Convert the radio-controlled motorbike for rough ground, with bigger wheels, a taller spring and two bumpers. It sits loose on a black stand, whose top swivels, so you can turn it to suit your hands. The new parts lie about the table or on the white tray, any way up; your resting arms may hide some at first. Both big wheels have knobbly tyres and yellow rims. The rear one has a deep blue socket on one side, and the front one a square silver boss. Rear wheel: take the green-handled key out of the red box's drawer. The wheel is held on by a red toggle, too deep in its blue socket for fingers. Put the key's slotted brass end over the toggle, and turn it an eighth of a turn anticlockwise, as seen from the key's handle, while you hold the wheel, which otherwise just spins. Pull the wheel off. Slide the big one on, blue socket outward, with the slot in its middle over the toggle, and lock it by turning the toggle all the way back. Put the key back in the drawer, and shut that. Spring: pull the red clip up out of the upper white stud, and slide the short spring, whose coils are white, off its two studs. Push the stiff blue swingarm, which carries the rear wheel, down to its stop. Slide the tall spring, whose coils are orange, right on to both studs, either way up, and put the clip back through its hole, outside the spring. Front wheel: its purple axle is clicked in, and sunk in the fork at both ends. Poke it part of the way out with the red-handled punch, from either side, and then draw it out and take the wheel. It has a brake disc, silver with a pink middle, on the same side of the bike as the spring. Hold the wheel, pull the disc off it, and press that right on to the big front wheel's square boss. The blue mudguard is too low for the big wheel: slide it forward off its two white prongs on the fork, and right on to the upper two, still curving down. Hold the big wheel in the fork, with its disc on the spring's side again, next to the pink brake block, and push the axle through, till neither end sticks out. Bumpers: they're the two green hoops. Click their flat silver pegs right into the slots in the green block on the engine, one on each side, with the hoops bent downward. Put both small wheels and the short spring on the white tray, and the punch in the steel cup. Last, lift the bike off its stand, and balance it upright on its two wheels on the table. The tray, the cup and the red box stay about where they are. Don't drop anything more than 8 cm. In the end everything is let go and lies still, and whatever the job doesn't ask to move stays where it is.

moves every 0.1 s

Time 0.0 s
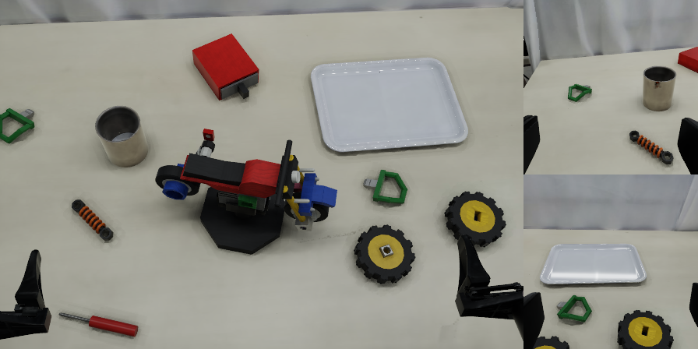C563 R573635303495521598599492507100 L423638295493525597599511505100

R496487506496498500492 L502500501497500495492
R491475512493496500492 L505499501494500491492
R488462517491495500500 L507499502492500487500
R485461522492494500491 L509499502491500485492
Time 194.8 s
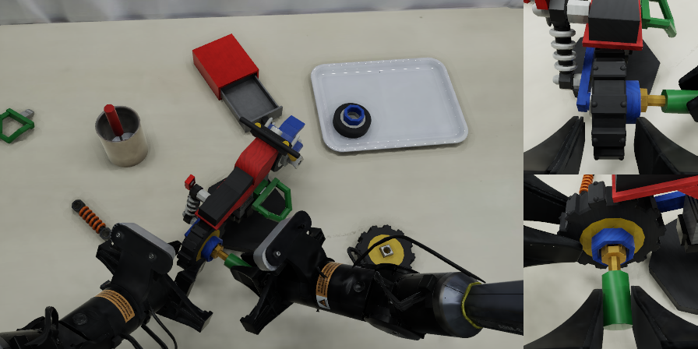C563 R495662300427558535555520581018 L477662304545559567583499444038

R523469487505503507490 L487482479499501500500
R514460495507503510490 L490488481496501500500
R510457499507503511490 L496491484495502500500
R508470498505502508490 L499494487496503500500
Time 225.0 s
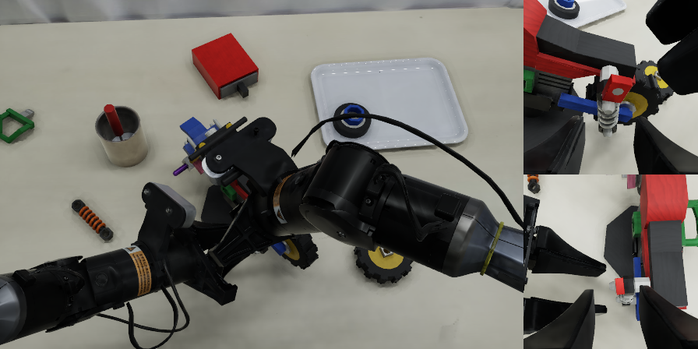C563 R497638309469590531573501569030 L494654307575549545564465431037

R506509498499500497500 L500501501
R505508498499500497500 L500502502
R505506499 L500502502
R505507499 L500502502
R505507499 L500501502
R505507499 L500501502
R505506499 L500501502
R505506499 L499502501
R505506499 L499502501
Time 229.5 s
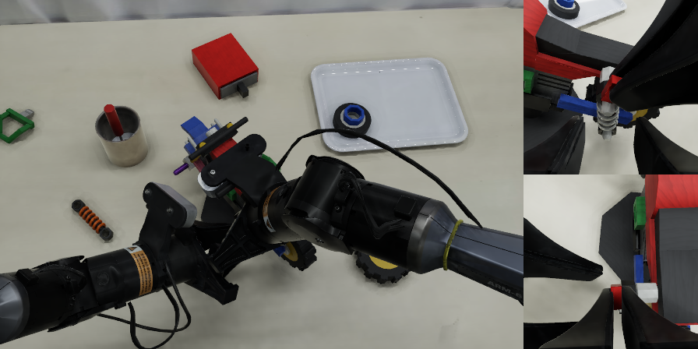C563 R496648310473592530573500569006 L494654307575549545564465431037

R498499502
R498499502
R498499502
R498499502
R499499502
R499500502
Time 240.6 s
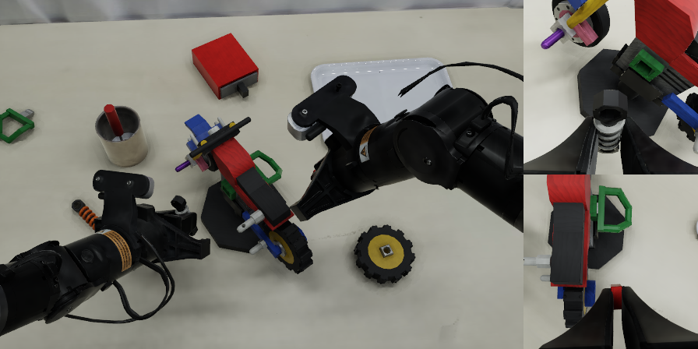C563 R518635320471591530573501569006 L475660317544568558590466471018

L484512500483482503490
L487513495481483503490
L489514492481484503490
L492516488479486502490
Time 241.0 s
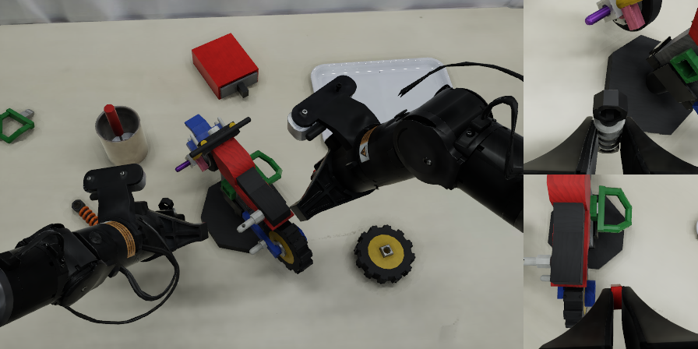C563 R518635320471591530573501569006 L471663316532580551594466495018

L494518484478486502490
L497520480477489502490
L499520478476489502490
L501519476476490502490
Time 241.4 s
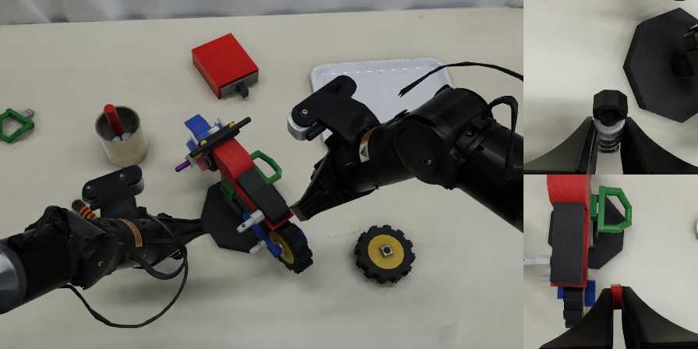C563 R518635320471591530573501569006 L470667311526590535593467516018

L503519474476491502490
L505517471475492502490
L507516470475492502490
L509515468474492502490
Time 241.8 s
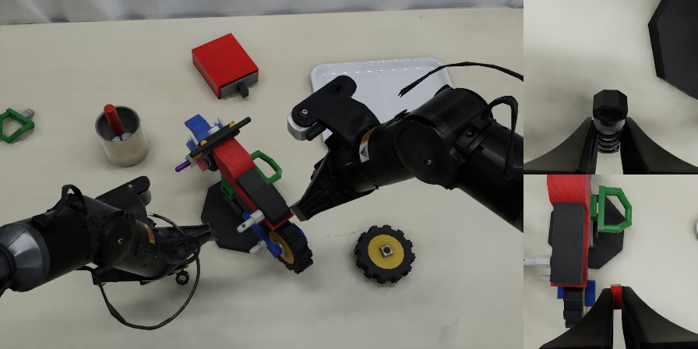C563 R518635320471591530573501569006 L472671303523596513591474532018

L510514468474492502490
L511512467474493502490
L512510466474494502490
L513509466474494502490
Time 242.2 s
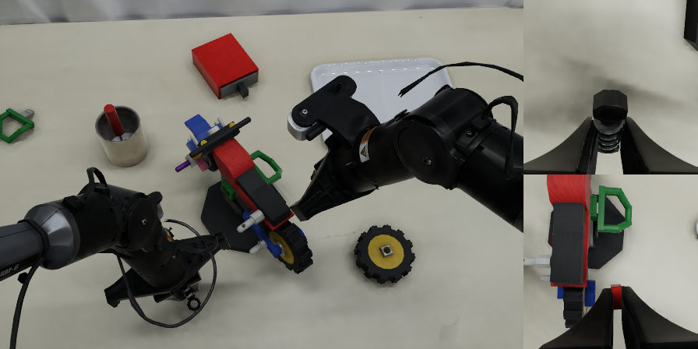C563 R518635320471591530573501569006 L477674295522597490588484544018

L513507467474495502490
L510505475481496501490
L508507479484497501490
L507509482486498501490
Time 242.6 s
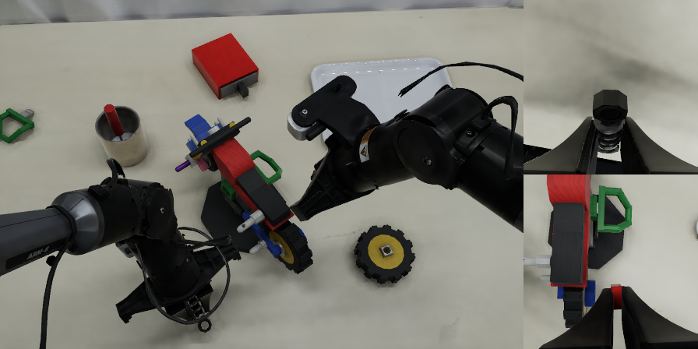C563 R518635320471591530573501569006 L480676288523594473586493550018

L506509483487498501490
L504510487491499501490
L502510491494500500490
L501511493496500500490
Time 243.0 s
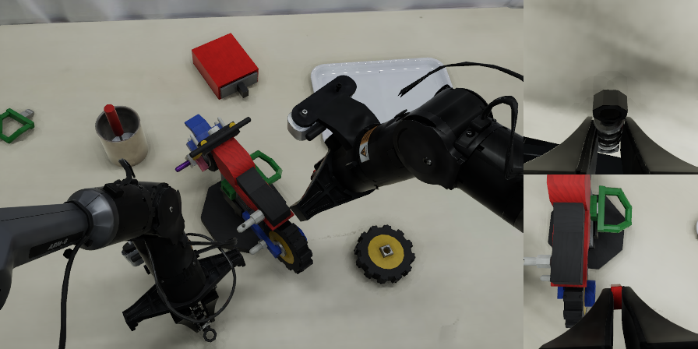C563 R518635320471591530573501569006 L482678286523591466585498552018

L501512494497500500490
L500513496
L499513495
L498510494
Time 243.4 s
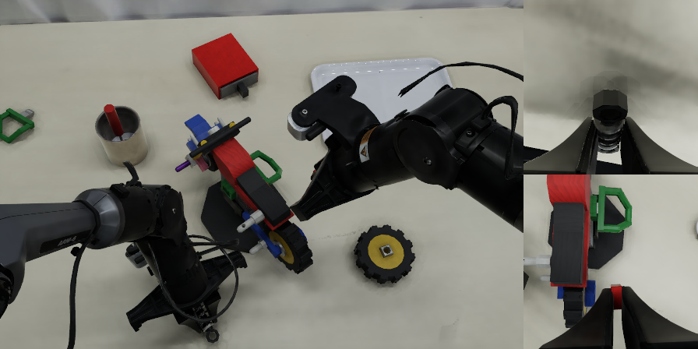C563 R518635320471591530573501569006 L483680286524591466585497552018

L498508494497500501490
L498506494497500501490
L498505494
L498505494
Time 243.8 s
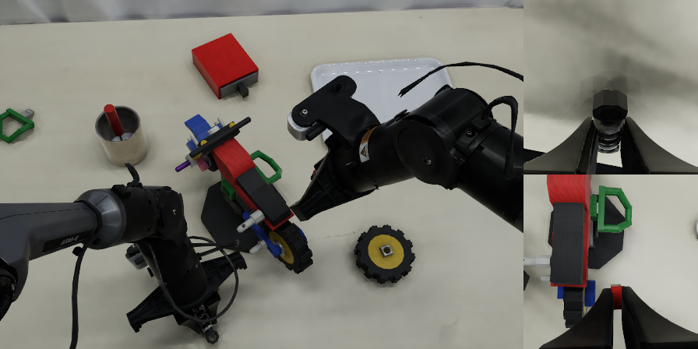C563 R518635320471591530573501569006 L483681286523591466585498552018

L498505495
L498504495
L498504495
L498504495
L498504495
L498504495
L498504495
L499503496
L499502497
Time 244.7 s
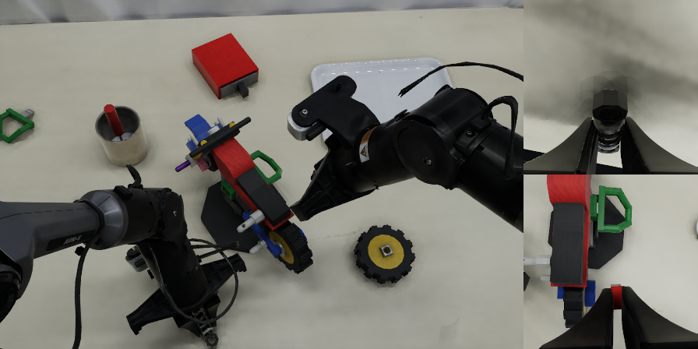C563 R518635320471591530573501569006 L482682285523590464585499552018

L499501498
hold
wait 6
L500500500500500500520
L500500500500500500520
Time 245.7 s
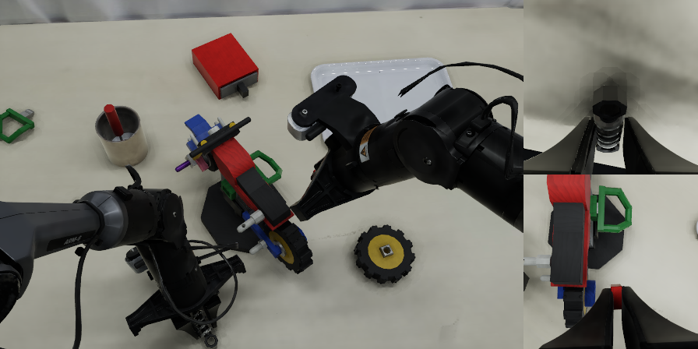C563 R518635320471591530573501569006 L482682284523590464585499552029

L500500500500500500516
hold
hold
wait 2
L499486503
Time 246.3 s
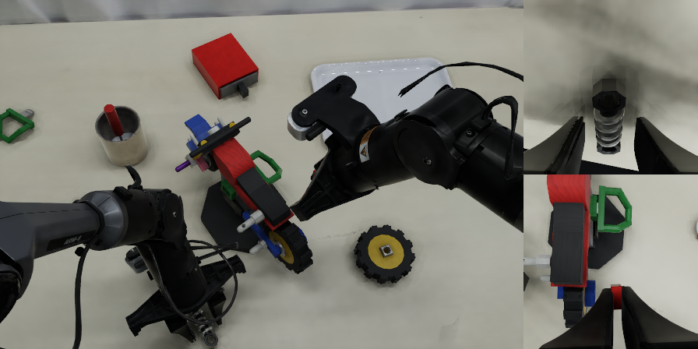C563 R518635320471591530573501569006 L482682284523590464585499552038

L497471505
L493470511505502501500
L489474516510504501500
L485489522516507502500
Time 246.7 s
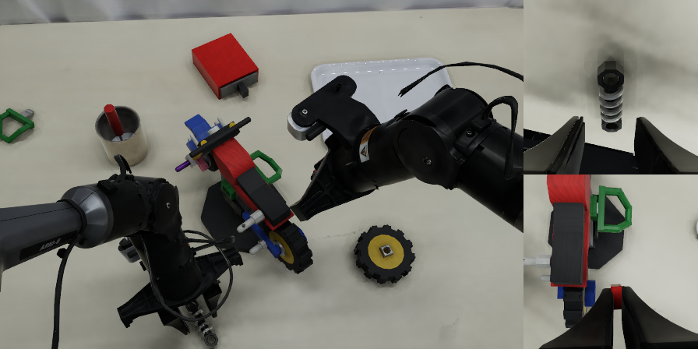C563 R518635320471591530573501569006 L480675286521592467587497549038

L483499526520509502500
L483504529523510502500
L484505530525511501500
L487502531525512501500
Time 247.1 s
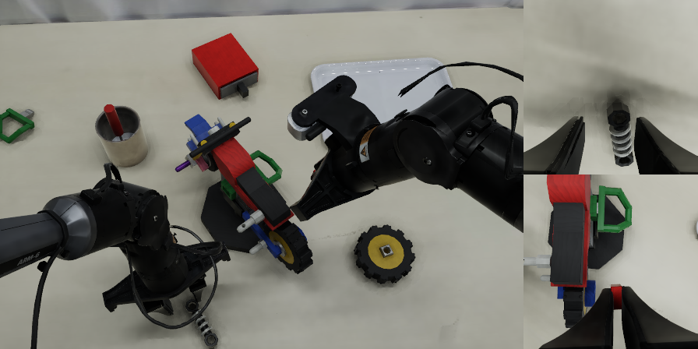C563 R518635320471591530573501569006 L474677293515598485592492539038

L490499530525513500500
L494496529524514499496
L496494528524515499500
L499491527523516498500
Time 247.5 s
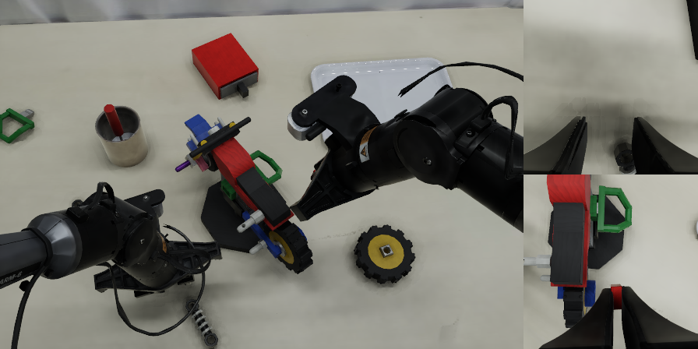C563 R518635320471591530573501569006 L470678301513599507596485522034

L501489526523516497500
L504487524523517497500
L507486522523517496500
L510483519522517496500
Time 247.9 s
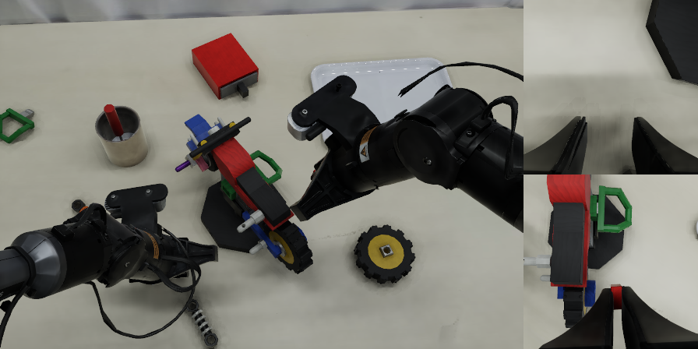C563 R518635320471591530573501569006 L470676306518595525598482501034

L512481517522518495500
L514480514521518495500
L516479512521519494500
L518478508520519494500
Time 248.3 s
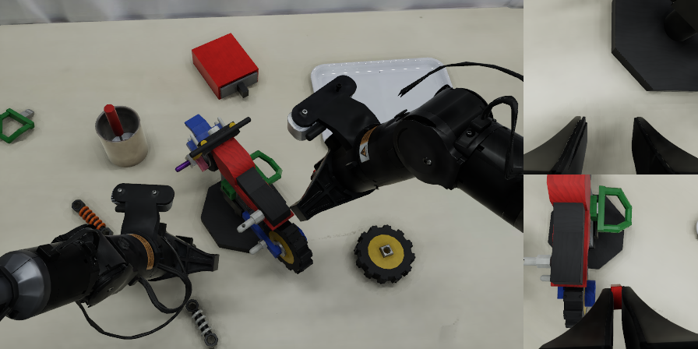C563 R518635320471591530573501569006 L473672310527588540596480478034

L520477505519520493500
L521476501519520493500
L522475498519521492500
L523474494518521492500
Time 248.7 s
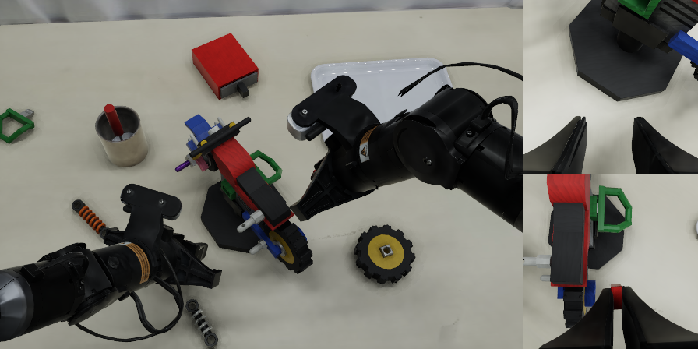C563 R518635320471591530573501569006 L478667309541578547588481456034

L524474491517521491500
L524473486516522491500
L524473483516522490500
L524477482514520491500
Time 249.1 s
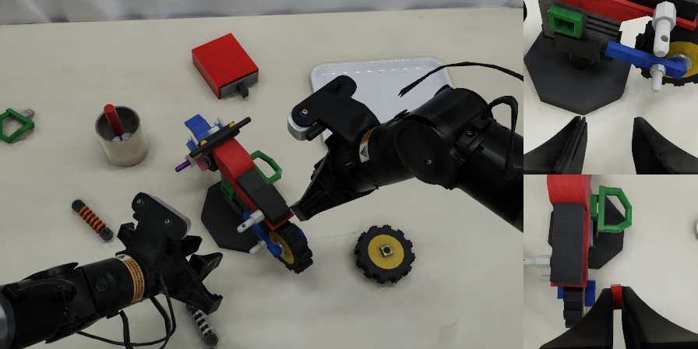C563 R518635320471591530573501569006 L484662305557568547574484434034

L523481485512517491500
L519484490509512493500
L516489496506508495500
L514495500504505496500
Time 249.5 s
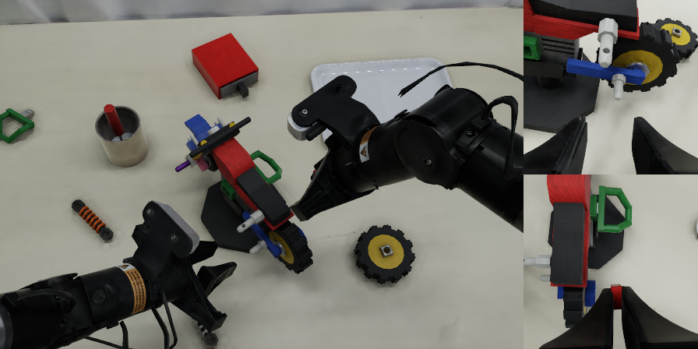C563 R518635320471591530573501569006 L489659302565561545565486425034

L512499503503503497500
L512498504503502497500
L512497506502501497500
L513496507502501497500
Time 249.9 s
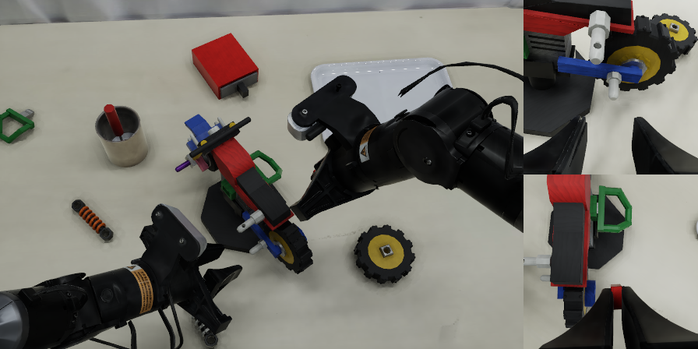C563 R518635320471591530573501569006 L491662302566561544563486424034

L513496507502501497500
L510494505502501497500
L508493504502501497500
L507492504502500497500
